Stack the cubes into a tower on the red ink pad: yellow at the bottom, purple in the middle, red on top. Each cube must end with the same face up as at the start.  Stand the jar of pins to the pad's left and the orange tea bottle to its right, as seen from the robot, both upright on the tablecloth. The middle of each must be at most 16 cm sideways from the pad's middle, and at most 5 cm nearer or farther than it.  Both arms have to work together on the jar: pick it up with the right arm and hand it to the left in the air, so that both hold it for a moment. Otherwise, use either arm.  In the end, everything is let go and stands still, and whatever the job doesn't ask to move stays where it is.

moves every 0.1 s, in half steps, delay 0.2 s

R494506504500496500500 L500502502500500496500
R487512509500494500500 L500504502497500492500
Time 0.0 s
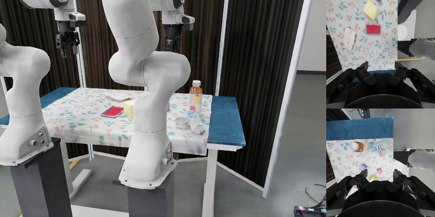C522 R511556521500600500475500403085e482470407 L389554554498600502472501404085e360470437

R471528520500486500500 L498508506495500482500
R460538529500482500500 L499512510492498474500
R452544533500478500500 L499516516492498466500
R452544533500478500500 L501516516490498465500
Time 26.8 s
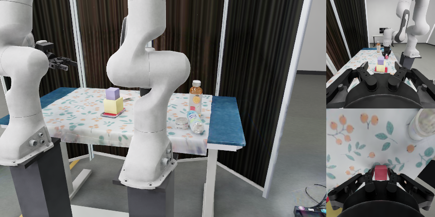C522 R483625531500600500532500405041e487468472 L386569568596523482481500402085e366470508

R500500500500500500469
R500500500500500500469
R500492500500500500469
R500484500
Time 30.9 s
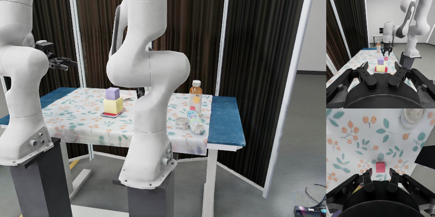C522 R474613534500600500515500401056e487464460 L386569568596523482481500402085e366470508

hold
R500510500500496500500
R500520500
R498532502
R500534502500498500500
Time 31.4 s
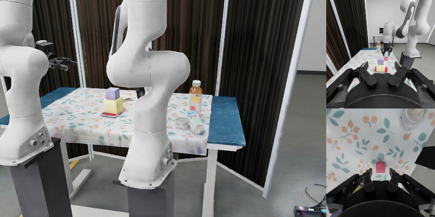C522 R474614534500600500517500401056e486464461 L386569568596523482481500402085e366470508

R500528502
R500522502
R500516502
R498512502
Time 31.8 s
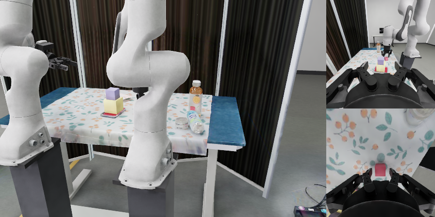C522 R474620534500600500518500402056e486466468 L386569568596523482481500402085e366470508

R500512502
R498512502
R500516502
R500512502
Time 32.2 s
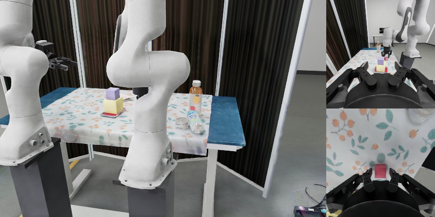C522 R474623534500600500518500402056e485467471 L386569568596523482481500402085e366470508

R500506502500500500460
R498500502500500500460
R498500500500500500460
R498500500500500500460
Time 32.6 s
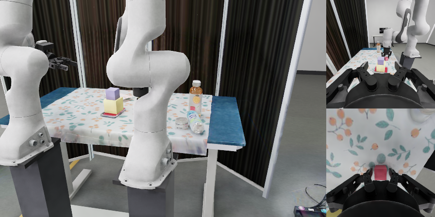C522 R474625534500600500518500402049e485468474 L386569568596523482481500402085e366470508

R498500500500500500463
R498500500500500500468
R498500500500500500468
R498492500500500500468
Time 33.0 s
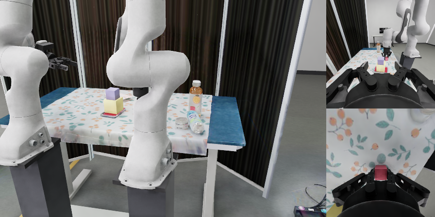C522 R474625534500600500518500402032e485468473 L386569568596523482481500402085e366470508

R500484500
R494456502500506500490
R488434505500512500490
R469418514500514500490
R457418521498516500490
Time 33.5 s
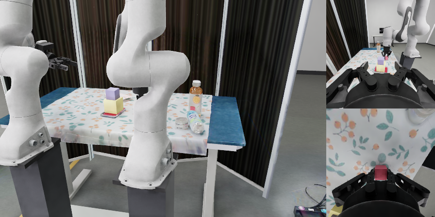C522 R473620535500600501515501401032e486467469 L386569568596523482481500402085e366470508

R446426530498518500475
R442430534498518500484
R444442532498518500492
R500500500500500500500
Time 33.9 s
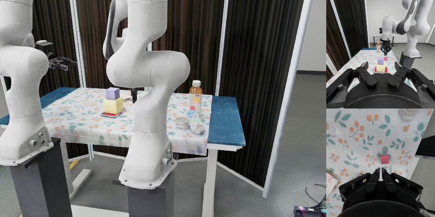C522 R464603540500600501503501400005e486463456 L386569568596523482481500402085e366470508

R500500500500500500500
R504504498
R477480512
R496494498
